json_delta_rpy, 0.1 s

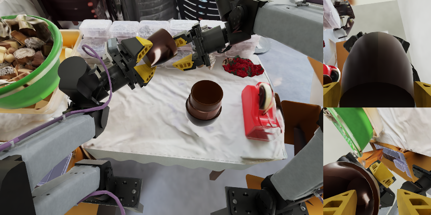R 313 48 261, -8 91 -40, -38 -40 -83, 38. L 284 108 281, 63 -76 16, -19 5 98, 71. Camera -75 31 570, 57 9 -82, 10 -99 -4

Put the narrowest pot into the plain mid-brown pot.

{"right": {"grip": 0.41}, "left": {"grip": 0.33}}
